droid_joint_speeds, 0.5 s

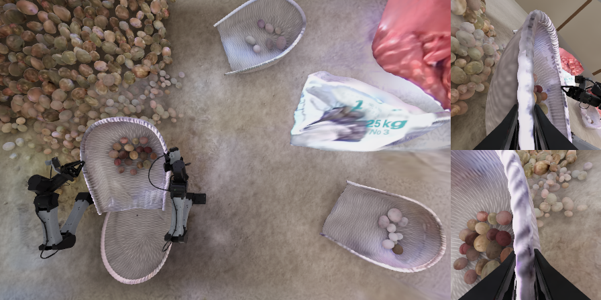R joints -3 50 53 -36 -38 11, 269 -219 289, 69 58 -42, 37 -79 -48, 20. L joints 2 37 52 -33 44 -33, 219 200 351, 71 -67 -22, -37 -62 69, 19. Camera 161 -542 1433, 12 0 -99, 0 -100 0

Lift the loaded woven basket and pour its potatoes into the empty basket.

[0.01, -0.13, -0.11, 0.09, 0.01, 0.01, 1.00, 0.00, -0.13, -0.12, 0.10, 0.01, -0.01, 1.00]
